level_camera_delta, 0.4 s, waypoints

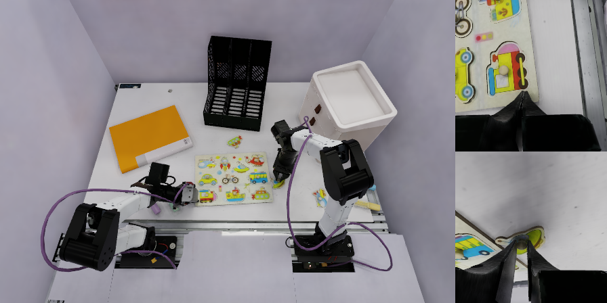R 190 941 428, 0 100 0, 92 0 -39, 12. L -133 932 331, 85 52 4, -4 14 -99, 0. Camera 957, -2 86 51, 100 2 0

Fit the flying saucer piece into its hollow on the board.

R469445515500519500488 L492509497497498506500
